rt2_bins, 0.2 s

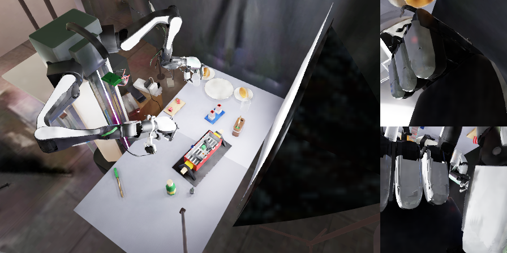R 370 -77 151, -36 21 -91, -53 -85 2, 21, tips 33 93 71, 35 46 76, 22 74 4, 40 70 -7, 51 71 -24. L 280 421 59, 66 -37 -66, 56 82 10, 49, tips 34 -106 85, 35 -30 87, 20 -70 21, 33 -71 6, 48 -69 -7. Camera 799 -554 1161, -28 49 -83, 87 50 0

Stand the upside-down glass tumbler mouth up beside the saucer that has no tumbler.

0 128 128 128 128 128 128 187 128 128 128 128 128 128 128 128 128 128 128 128 128 128 128 124 133 125 110 121 148 255 128 128 128 128 128 128 128 128 128 128 128 128 128 128 128
